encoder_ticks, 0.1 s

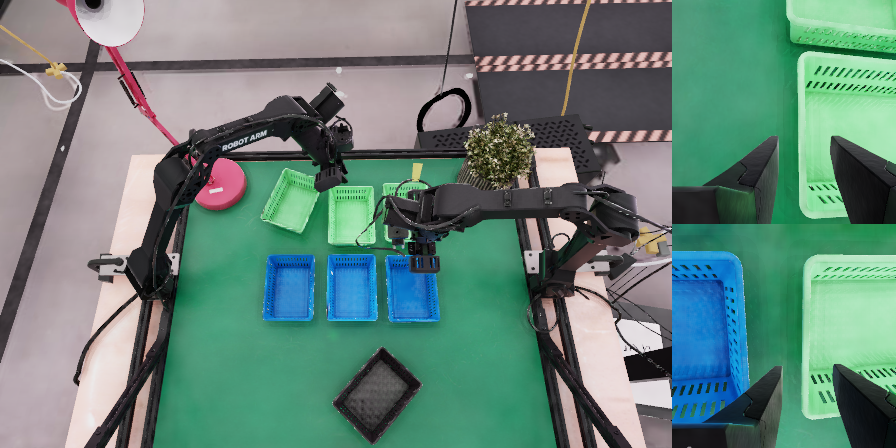R joints -11 95 70 -57 10 -12, 92 -150 94, 19 11 -98, 98 0 19, 26. L joints 39 130 110 -52 27 31, 255 13 95, -19 -52 -83, -97 0 22, 26. Camera -265 2 1005, 40 3 -92, 0 -100 -3
1926,3127,2841,1403,2161,1912,26,2494,3529,3302,1455,2355,2404,26

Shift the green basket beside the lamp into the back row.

1932,3114,2858,1372,2163,1922,50,2498,3526,3315,1435,2358,2412,27
